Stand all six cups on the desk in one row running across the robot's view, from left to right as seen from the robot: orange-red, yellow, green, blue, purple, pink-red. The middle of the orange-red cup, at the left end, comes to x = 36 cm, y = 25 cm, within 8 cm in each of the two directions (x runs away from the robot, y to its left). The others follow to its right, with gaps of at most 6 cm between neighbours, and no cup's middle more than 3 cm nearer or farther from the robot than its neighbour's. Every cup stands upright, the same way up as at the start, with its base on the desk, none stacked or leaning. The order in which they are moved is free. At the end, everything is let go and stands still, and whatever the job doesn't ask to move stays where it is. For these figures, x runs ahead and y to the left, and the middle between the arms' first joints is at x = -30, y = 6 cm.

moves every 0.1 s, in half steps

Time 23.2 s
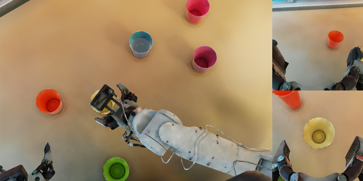C577 R476768304438564545560501580119e589737248 L427735264458526587590497544120e490728141

R479548515498502499500
R478546517
R479538515498500499494
R485530512499500497494
R489516510500502500460
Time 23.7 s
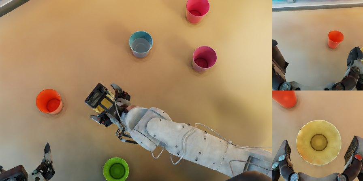C577 R472778307439565545560501580108e584736249 L427735264458526587590497544120e490728141

R493510507500500500460
R497504505500500500460
R498498503502500501460
R498482503500500500460
R496466502500500500460
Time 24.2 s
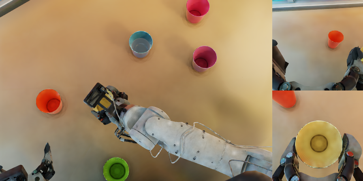C577 R471778308439566544560502580085e583736249 L427735264458526587590497544120e490728141

R477440521
R466432535
R473450528
R491482511
hold
